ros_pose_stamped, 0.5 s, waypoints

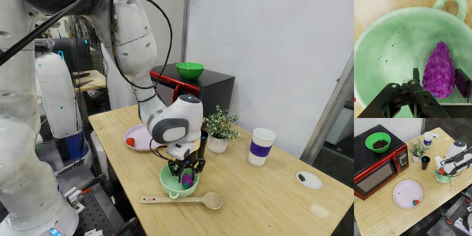R 428 -135 35, 0 0 -100, 84 -55 0, 51. Camera 58 -475 598, 59 63 -50, 74 -68 1
pose: {position: {x: 0.4280, y: -0.1353, z: 0.0355}, orientation: {x: 0.879, y: 0.476, z: 0.002, w: 0.001}}
gripper: {position: 0.0512}

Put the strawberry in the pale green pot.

pose: {position: {x: 0.4265, y: -0.1363, z: 0.0375}, orientation: {x: 0.879, y: 0.477, z: 0.001, w: 0.001}}
gripper: {position: 0.0507}
